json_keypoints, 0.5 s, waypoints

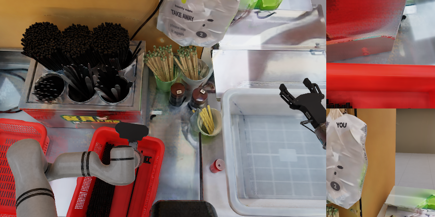R 424 -338 338, 93 22 -29, 23 -97 1, 66. L 272 119 54, 19 -3 -98, -22 -97 -1, 5. Camera 122 37 975, 35 0 -94, 0 -100 0
{"right": {"points": [312.4, -364.5, 372.6, 414.2, -296.4, 337.7, 434.3, -379.6, 338.9]}, "left": {"points": [249.0, 123.6, 171.8, 268.8, 107.0, 53.9, 274.5, 131.8, 54.1]}}

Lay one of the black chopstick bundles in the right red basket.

{"left": {"points": [249.4, 122.6, 138.3, 272.9, 107.7, 21.1, 277.4, 127.2, 21.2]}}
